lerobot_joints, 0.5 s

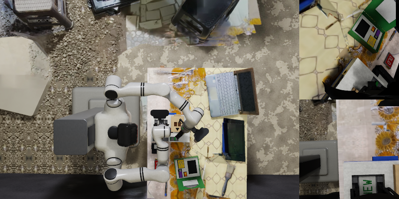R joints 97 95 -124 -82 -90 -101 180, 252 12 95, 0 -1 -100, 100 0 0, 47. L joints -92 -90 134 37 61 85 -168, 356 -52 107, -20 -46 -87, -70 -55 45, 0. Camera 201 215 1998, -1 -3 -100, 100 0 -1
{"right_j1.pos": 96.7, "right_j2.pos": 94.9, "right_j3.pos": -123.9, "right_j4.pos": -82.0, "right_j5.pos": -89.9, "right_j6.pos": -100.8, "right_j7.pos": 180.0, "right_grip.pos": 77, "left_j1.pos": -92.0, "left_j2.pos": -90.0, "left_j3.pos": 133.5, "left_j4.pos": 37.1, "left_j5.pos": 61.5, "left_j6.pos": 84.8, "left_j7.pos": -168.3, "left_grip.pos": 0}

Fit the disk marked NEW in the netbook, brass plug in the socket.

{"right_j1.pos": 96.6, "right_j2.pos": 95.1, "right_j3.pos": -123.8, "right_j4.pos": -82.2, "right_j5.pos": -90.3, "right_j6.pos": -100.1, "right_j7.pos": 180.1, "right_grip.pos": 54, "left_j1.pos": -93.3, "left_j2.pos": -88.5, "left_j3.pos": 133.1, "left_j4.pos": 36.0, "left_j5.pos": 61.0, "left_j6.pos": 87.1, "left_j7.pos": -168.2, "left_grip.pos": 0}
